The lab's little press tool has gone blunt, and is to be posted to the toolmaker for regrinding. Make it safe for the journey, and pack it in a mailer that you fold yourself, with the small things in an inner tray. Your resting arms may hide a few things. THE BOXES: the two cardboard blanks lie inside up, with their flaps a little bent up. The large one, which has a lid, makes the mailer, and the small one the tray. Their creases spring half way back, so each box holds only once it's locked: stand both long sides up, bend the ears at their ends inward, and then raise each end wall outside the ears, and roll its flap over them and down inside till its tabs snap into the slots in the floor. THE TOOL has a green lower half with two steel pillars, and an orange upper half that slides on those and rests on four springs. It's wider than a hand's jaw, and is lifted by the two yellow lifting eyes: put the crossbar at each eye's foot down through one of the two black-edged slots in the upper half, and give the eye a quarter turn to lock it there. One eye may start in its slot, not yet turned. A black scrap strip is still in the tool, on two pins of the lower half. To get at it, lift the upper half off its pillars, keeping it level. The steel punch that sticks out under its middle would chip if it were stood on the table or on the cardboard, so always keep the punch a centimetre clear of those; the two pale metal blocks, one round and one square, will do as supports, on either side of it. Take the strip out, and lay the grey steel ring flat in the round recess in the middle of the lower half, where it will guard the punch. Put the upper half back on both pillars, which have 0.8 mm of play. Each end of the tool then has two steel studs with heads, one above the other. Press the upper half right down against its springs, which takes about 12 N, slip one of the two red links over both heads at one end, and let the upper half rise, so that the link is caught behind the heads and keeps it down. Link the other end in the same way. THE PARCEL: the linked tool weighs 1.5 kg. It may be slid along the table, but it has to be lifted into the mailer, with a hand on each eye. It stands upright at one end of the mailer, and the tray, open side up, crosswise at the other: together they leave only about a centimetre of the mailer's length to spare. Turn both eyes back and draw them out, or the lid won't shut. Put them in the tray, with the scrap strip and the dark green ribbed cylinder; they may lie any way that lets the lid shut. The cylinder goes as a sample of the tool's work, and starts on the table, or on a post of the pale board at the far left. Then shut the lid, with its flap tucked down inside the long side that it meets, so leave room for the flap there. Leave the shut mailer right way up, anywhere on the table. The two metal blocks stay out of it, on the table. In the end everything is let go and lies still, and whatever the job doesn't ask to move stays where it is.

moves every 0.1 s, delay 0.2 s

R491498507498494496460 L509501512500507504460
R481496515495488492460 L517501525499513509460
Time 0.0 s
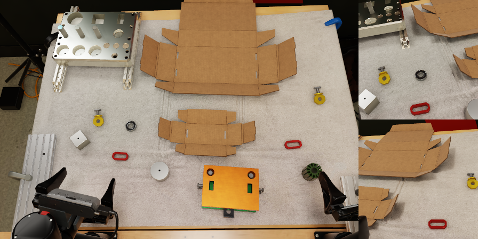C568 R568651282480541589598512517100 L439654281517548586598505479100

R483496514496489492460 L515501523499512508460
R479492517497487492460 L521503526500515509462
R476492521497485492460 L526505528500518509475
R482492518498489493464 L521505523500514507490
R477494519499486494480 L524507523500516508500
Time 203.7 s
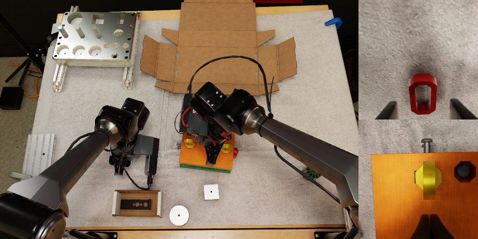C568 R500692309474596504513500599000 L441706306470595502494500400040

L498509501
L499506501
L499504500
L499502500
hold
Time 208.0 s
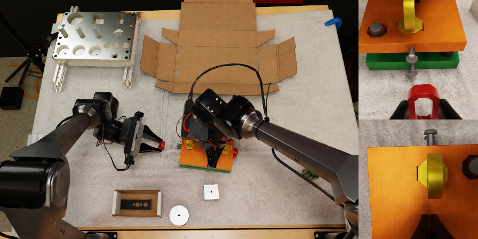C568 R501698308475597503513501599000 L471702311579559488487497401022

R526541479491501488500 L513498502500500492490
R527542478490501487500 L513499501499500493490
R527542478490501487500 L512499500498500493490
R527542478490500487500 L509498499498500495490
R527541479490501487500 L506497498499500496490
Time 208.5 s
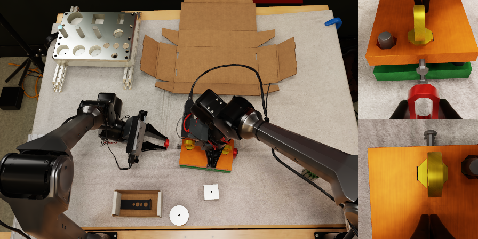C568 R501699308474597503513500599000 L474703313584553489487500401022

R527541479490501487500 L504496498499500497490
R527541478490501487500 L504496498499500497490
R527541478490500487500 L504496499
R527541478490500487500 L504496499
R527541478490500487500 L503497499
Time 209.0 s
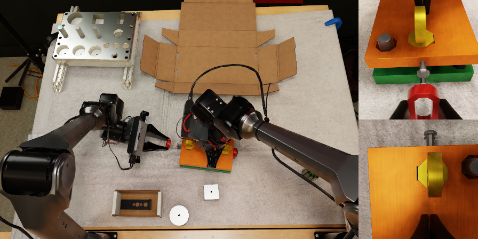C568 R501699308474597503513500599000 L475703312585551489487500401022

R527541478490501487500 L502498499
R527541478490501487500
R527541478490501487500
R527542478490501487500
R527541478490500487500
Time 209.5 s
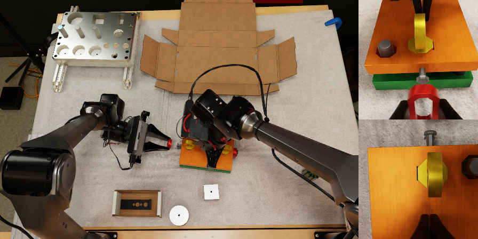C568 R501699308474597503513500599000 L476702312586550488487499401022

R527541478490501487500 L505501500
R527541479490501487500 L510502499500501500490
R527541479490501487500 L513501498
R527542478490500487500 L513500499
R527541478490500487500 L509499500
R527541478490500487500 L504498501
R527541478490501487500 L502502500
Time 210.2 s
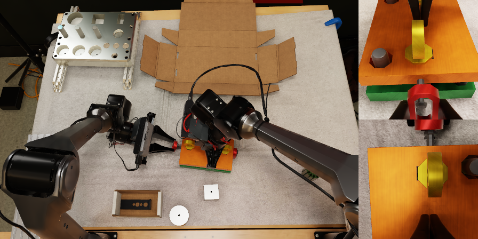C568 R501699308474597503513500599000 L480703311586550487486498401022

R527541478490501487500 L500505500501500501490
R527541478490501487500 L500506500
R527541478490500487500 L500504500
R527541478490500487500 L500504500
R527541478490500487500 L503503500499500495490
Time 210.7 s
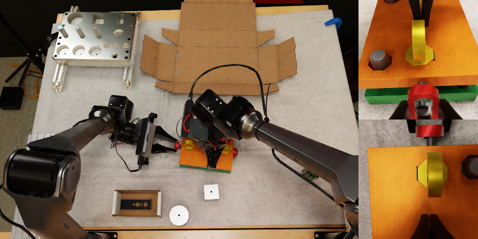C568 R501699308474597503513500599000 L481704311586550487486499401022

R527541478490501487500 L505504499498500489490
R527541478490501487500 L505503499497500488490
R527541478490501487500 L503503499499500493490
R527541478490500487500 L500503500
R527541478490500487500 L501502500499500491490
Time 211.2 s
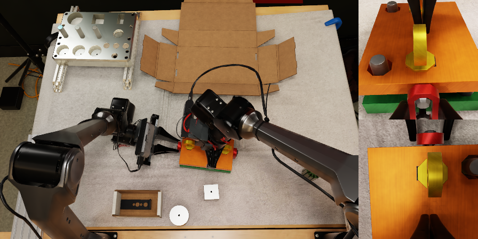C568 R501699308474597503513500599000 L483705311591540486486498401022

R527541479490501487500 L504500500498501483490
R527542478490501487500 L503500500499501486490
R527541478490501487500 L502500500500500492490
R527541478490500487500 L502500500
R527541478490500487500 L502500500
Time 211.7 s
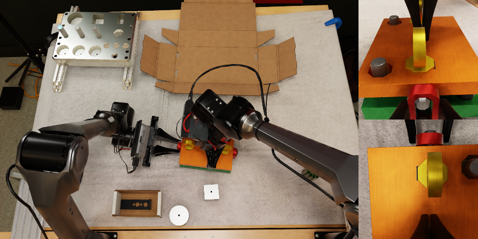C568 R501699308474597503513500599000 L483705311595527486486499401022

R527541478490500487500 L502500500
R527541478490501487500 L502500500
R527541478490501487500 L502500500
R527541478490501487500 L502500500
R527542478490500487500 L502500500
R527542478490501487500 L502500500
R521532483492501490500 L502500500
R515523488494500492500 L502500500
R510514493496500495500 L502499501
R508508495497500496500 L501498501
R507508495497501496500 L501498501
R504504497498501498500 L501497501
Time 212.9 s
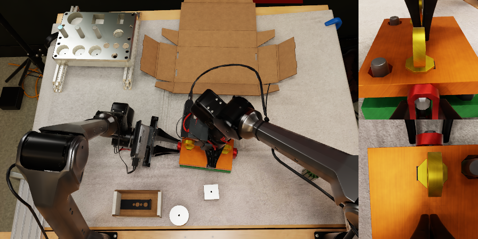C568 R501698308475597503513500599000 L483705311596526486486499401022

R502501499499500499500 L501497501
R500498500500500500500 L501497502
R499496501 L501496502
R498494502501500501500 L501496502
R499492502 L501497502500500500515
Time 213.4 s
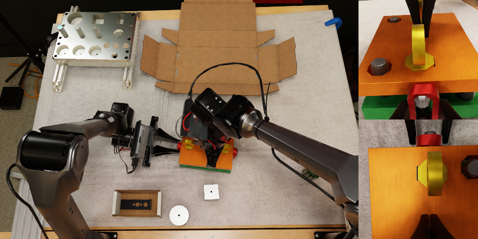C568 R501697308475597503513500599000 L483704311596526486486499401022

R500491500 L501498502501500500515
R500489500 L500498501501500500512
R501488500 L499499502
R501490500 L499499502
R501492499 L499499502
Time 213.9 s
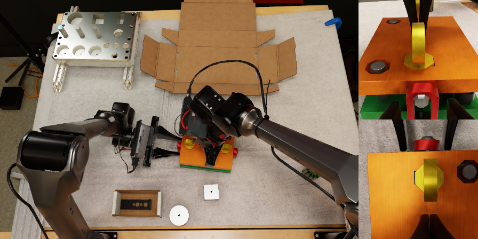C568 R500696309474597503513500599000 L484704310596525486486498401036

R501494499 L499499502
R501495499 L499500502
R501495500
R501495500
R500496500
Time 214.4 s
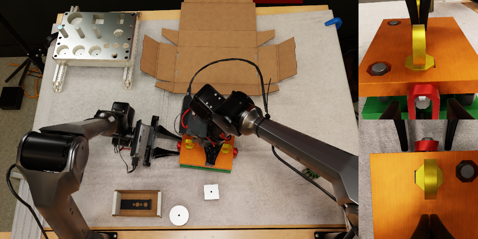C568 R500694309474597503513500599000 L484704311596525486486499401036

R500498500
hold
hold
hold
R506487511500500501500 L487488507501499502500
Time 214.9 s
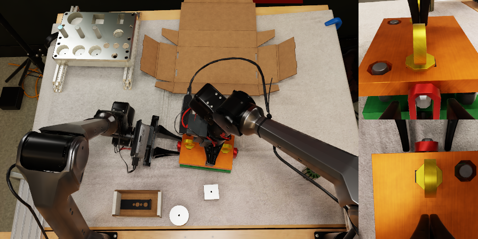C568 R500693309474596504513500599000 L484704311596526486486499401036

R512475522500500503500 L474477515502498505500
R518480533501499505500 L479475518505497509500
R520492537501499506500 L491479515505497511500
R519504535500498506500 L502486513505497512500
R518510536499497506500 L508490515506496513493
R517512538499497507500 L511492515507495514493
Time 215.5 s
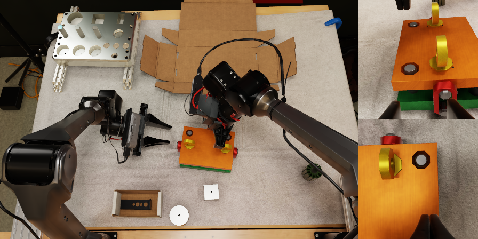C568 R507687320470595506514498599000 L478695318593537492490505401036

R516511538500497507500 L512493514507495514500
R516510539501497508500 L512494513506495514500
R516510539501497508500 L513495513506495514500
R516510538501497508500 L513495514506496513500
R517510538500497508500 L513495517507495513500
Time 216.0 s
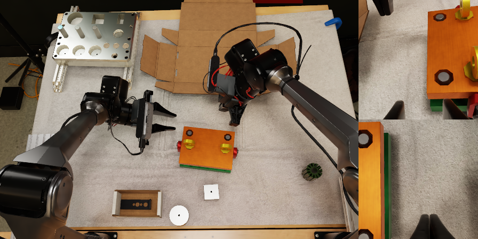C568 R514691336463593505512499599000 L482692325583555503494514401029

R517510539500497508500 L514495519508495514500
R517510537500497507500 L514496519508495513500
R518511535500498507500 L514498519508495513500
R518511535499498507500 L514500519508495514500
R518511534499498507500 L513501519508495513500
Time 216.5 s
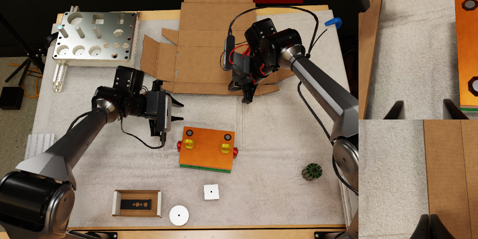C568 R521693350456589506510498599000 L486691332572568513497522403029

R519510535499497508500 L514504519508495514500
R519511535499497508500 L514508519507495514500
R518510533499497508500 L513511518507495514500
R516516528499498507500 L512512518507495513500
R513520522499498506500 L511511517506495512500
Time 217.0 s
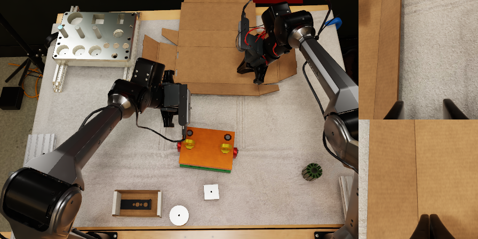C568 R528697366448585506508498600000 L491690340557578526497533406029

R510521517499498505500 L510510515505496511500
R507520513498498504500 L509508512505497509500
R505514509498499503500 L507507508503498507500
R502508504499499503500 L507507507503498507500
R501504501 L507507508503497507500
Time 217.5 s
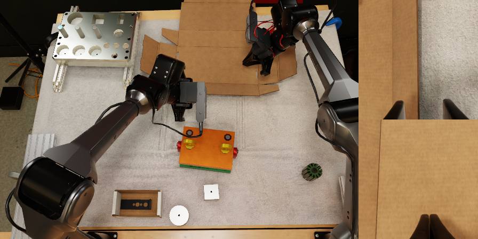C568 R533704376444583505507499600000 L495693346542583536496541409029

R500502500 L507507508503497507500
R500502500 L506508507502498506500
R500503500 L506508506502498506500
R500503500 L506508506502498506500
R501503500 L506507505502498506500
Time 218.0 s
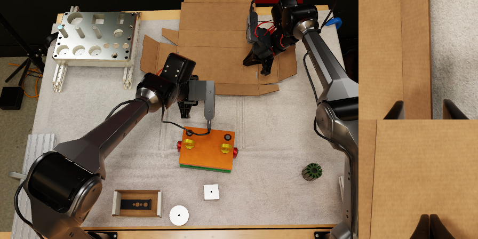C568 R533704376444582505506499600000 L497694350534584542496546411029

R501502500 L504506503501499505500
L502506500500499503500
L501506498
L501506498
L501506498
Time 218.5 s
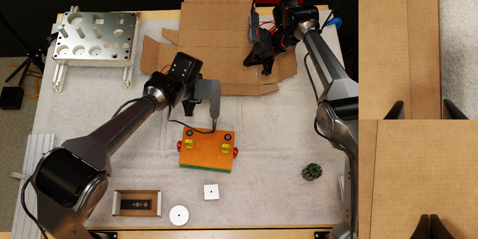C568 R534704376442582504506499600000 L498695352530584545495548412029

L501506498
L501505498
L501503499
hold
hold
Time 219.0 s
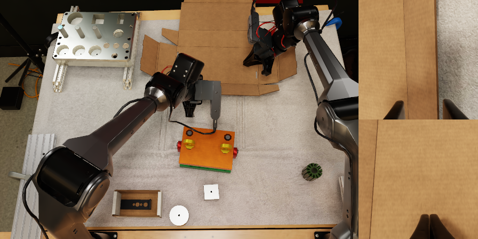C568 R534704376442581504506499600000 L498696351529585544495547412029

hold
hold
R500504500 L501506501
R500508499 L503514503
R500511499 L504519505
R500513498 L505521506
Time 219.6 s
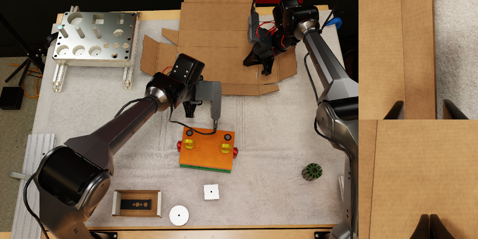C568 R534705376442581505506499600000 L498698351528586543495547412029

R501516495498500499500 L506520508
R502520493496500498500 L507518510
R502516494496500498500 L506511508
R502512495497500498500 L504504505
R502512495497500498500 L503498507
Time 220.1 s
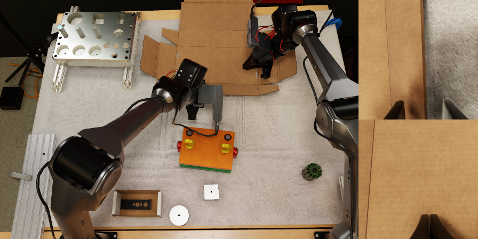C568 R534708375442581504506500600000 L500707353528586542494546411029

R502512495497500498500 L502497509
R502512495497500498500 L502495511501500499493
R502512495497500498500 L500493511501500500493
R502511496497500498500 L499492509500501500488
R502511496497500498500 L499490508500501500491
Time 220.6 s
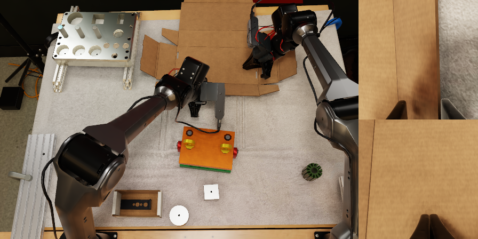C568 R534708375442581504506500600000 L502706356528586543495547412023

R501510496 L500489509501501499490
R501510496 L500489510502500498493
R501510495 L500491509501500498488
R501510495 L499495507500500498492
R501510495 L498500502
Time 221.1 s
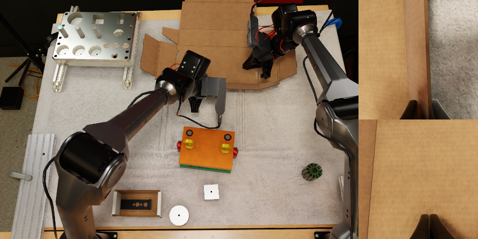C568 R534708375442581504506500600000 L502702359528585545493548413003

R501510496 L497503499
R500497498499500499500 L497501501492500501500
R499485501501500500500 L498499502485500501499
R500471497499503500500 L498498503481500502499
R502458494497507499500 L497499502480500501499
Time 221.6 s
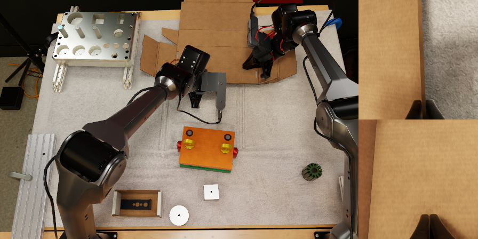C568 R534708375442581504506500600000 L502701360529586541494545411002

R502455495497508499500 L497499501484500501499
R503449492496513499500 L496500500482500501499
R504449488494517499500 L496501500480500501499
R507453481492521499500 L496501501477500501499
R508459476491522499500 L495501500476500501499
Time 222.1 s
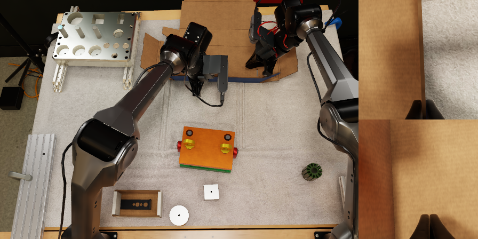C568 R535701372445583502515508598000 L503700363527594521494523403002

R510469471491523498500 L496500487482501501499
R512476471493523498500 L497499473489502501499
R513481470493524498500 L499501467495502500499
R514483472494524499500 L502501464498502500499
R514483473494524499500 L507500462499503499499
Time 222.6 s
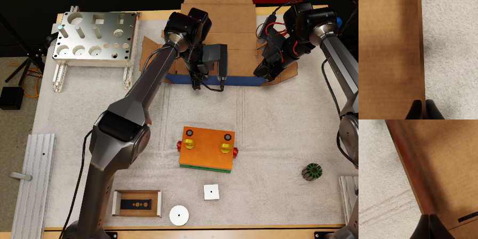C568 R539693357451587502547525585000 L502699359525597499494500400002

R515483473495525499500 L508499462500503499499
R515484473495525499500 L508499463500503499499
R514485473495525499500 L507499464500503499499
R514485473496525499500 L506499464500503499499
R514486473496525499500 L506499463500503499499
